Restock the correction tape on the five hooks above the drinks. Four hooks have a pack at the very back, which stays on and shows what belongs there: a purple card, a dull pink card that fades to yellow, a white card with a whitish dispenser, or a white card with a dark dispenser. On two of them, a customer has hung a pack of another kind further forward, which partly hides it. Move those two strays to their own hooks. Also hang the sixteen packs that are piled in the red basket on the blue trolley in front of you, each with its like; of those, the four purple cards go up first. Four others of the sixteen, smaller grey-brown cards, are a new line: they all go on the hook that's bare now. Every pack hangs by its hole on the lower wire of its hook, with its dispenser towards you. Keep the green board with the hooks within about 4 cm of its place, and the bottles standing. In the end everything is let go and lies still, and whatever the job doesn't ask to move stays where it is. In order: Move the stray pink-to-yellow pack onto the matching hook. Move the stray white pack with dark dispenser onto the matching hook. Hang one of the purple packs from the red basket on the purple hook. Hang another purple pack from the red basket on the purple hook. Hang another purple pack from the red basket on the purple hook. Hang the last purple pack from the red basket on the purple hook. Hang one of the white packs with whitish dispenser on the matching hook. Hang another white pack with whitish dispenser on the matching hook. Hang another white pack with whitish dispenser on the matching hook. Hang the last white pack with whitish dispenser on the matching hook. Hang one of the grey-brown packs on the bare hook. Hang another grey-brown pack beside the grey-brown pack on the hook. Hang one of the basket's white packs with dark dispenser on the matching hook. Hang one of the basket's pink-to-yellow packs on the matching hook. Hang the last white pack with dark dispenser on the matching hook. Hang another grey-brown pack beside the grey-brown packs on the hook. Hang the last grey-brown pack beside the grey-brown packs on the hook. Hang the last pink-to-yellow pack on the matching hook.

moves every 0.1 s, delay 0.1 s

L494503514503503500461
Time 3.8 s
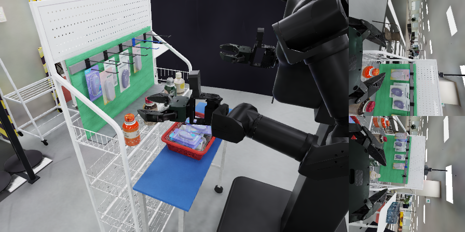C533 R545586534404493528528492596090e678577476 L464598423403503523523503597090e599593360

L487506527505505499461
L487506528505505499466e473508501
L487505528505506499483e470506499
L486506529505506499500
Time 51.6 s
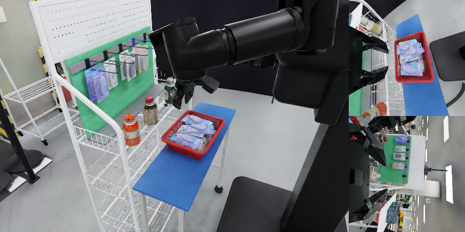C533 R545586534404493528528492596090e678577476 L505635478489596527438514423049e503544383

L522515525490503500500
L512512515493501501500
L510510512493501501500
L509509511493501500500
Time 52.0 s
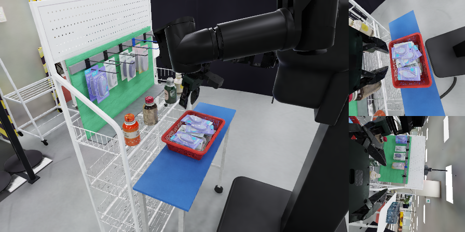C533 R545586534404493528528492596090e678577476 L512640486489598515435505424049e503546399

L510508512494502500500e506509525
L506507508495501501500e506509519
L507505508497500500500
L505504507497500500500
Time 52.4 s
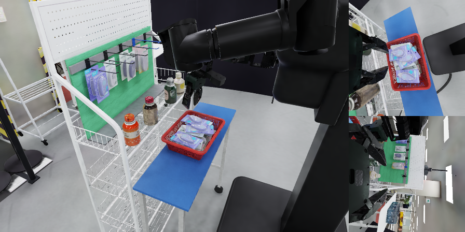C533 R545586534404493528528492596090e678577476 L516642490489599508434499425049e505549409

L503504505
L504504504497501500500
L503504503497501500500
L503503505497501501500
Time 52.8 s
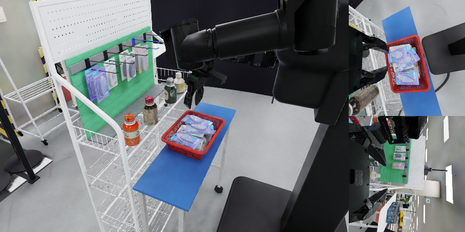C533 R545586534404493528528492596090e678577476 L518644492490599505434497425049e506550413

L502502502
L502501501e502506501
Le501506498
hold
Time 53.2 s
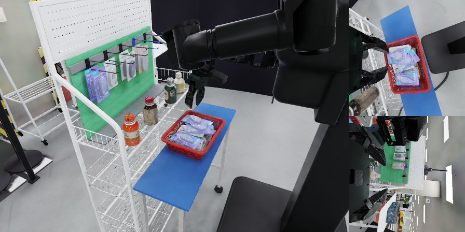C533 R545586534404493528528492596090e678577476 L519644493489599503433495426049e508551416

hold
L498500499
hold
hold
hold
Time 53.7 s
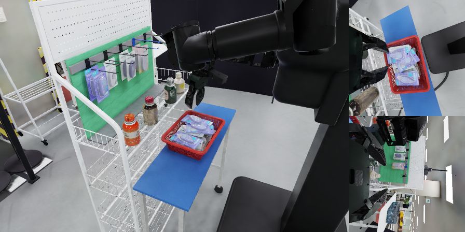C533 R545586534404493528528492596090e678577476 L519644493489599503433495426049e508551416

hold
L508513502499500501500
L517525503498500503500
L522527502498500502500
L514527501
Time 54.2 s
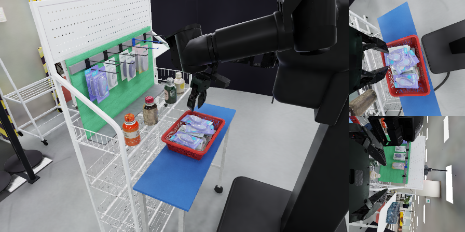C533 R545586534404493528528492596090e678577476 L523650494486599501434492426049e510555419

L506528501499500501500
L503525499e511519503
L501519500e509518500
L500515500
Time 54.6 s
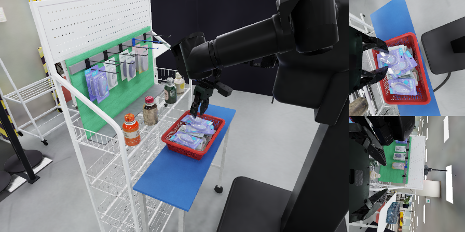C533 R545586534404493528528492596090e678577476 L525659495484599500433490426049e514560421

L500513501
L501508501500500500469
L501504500500500500469
L502501501500500500476
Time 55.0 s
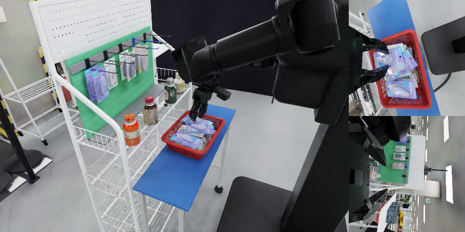C533 R545586534404493528528492596090e678577476 L524664494485599500434490426038e516564421

L501501500500500500486
L501501500500500500486
L501501500500500500486
L502488500501500501490
L503475500502500502490
L503457502505500508490
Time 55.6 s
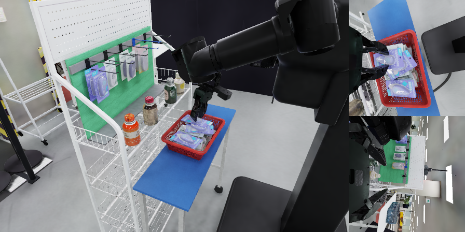C533 R545586534404493528528492596090e678577476 L524662494483599500434489426032e515563420

L503446503507500513490e491497482
L507465504505502508490e496501489
L507489503
hold
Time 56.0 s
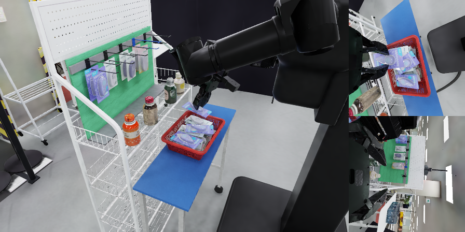C533 R545586534404493528528492596090e678577476 L525647495471596506435486425032e512562415

hold
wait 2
L489488492508502499490
L479478483515504497490
L473472477517505497490
